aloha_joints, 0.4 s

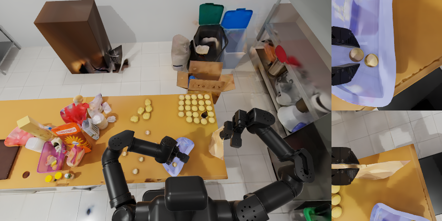R joints -93 -73 84 -102 -9 -42 102, 393 -312 240, 0 0 -100, 27 96 0, 9. L joints 82 157 66 -123 30 60 -48, 311 26 37, -1 1 -100, -82 57 1, 36. Camera 53 54 1228, 49 0 -87, -4 -100 -2
[1.439, 2.743, 1.159, -2.142, 0.530, 1.053, -0.839, 0.34, -1.624, -1.275, 1.471, -1.779, -0.162, -0.736, 1.777, 0.08]

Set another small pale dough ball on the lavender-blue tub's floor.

[1.246, 2.612, 1.197, -2.176, 0.535, 0.948, -1.028, 0.49, -1.624, -1.275, 1.471, -1.779, -0.162, -0.736, 1.777, 0.00]
